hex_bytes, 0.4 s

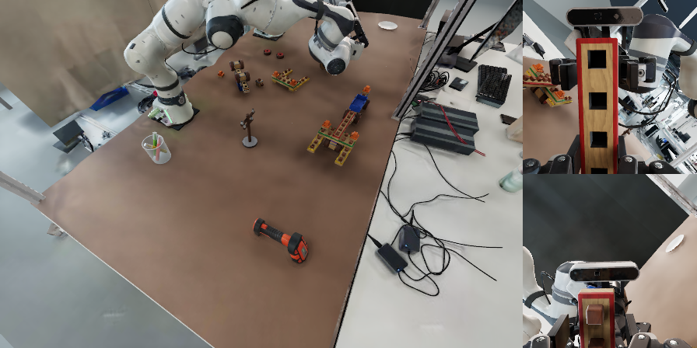R 394 469 1145, 33 2 95, 62 75 -23, 54. L 354 512 1174, -36 1 -93, -63 -74 23, 32. Camera 765, -1 83 56, 100 2 0

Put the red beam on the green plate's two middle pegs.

8038047FD7FA7F87F1D6B800800800800800800FFF
